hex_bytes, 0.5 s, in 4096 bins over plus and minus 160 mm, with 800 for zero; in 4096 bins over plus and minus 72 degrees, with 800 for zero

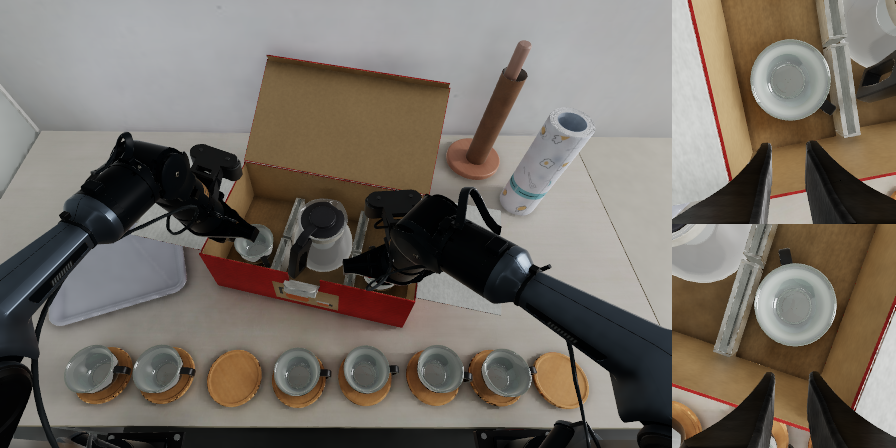R 96 553 267, -3 96 26, 100 0 8, 19. L -180 544 336, 11 97 24, 92 -1 -40, 19. Camera 718, 1 84 54, 100 -1 0

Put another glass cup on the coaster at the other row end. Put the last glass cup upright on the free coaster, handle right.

80A7FF80F7F9806815CC57F78078277F47F9842CCD
